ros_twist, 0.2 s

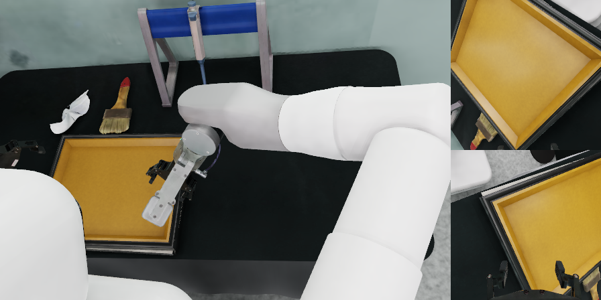R 359 55 118, -5 50 -87, 32 83 46, 69. L 409 395 130, 34 -41 -85, -55 65 -53, 68. Camera 11 -208 875, 50 17 -85, 9 -99 -14

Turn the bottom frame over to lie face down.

right_twist: {linear: {x: -0.012, y: 0.005, z: -0.007}, angular: {x: -0.15, y: -0.30, z: 0.40}}
right_gripper: {position: 0.069}
left_twist: {linear: {x: -0.087, y: -0.015, z: -0.014}, angular: {x: 0.27, y: -0.07, z: -0.66}}
left_gripper: {position: 0.069}
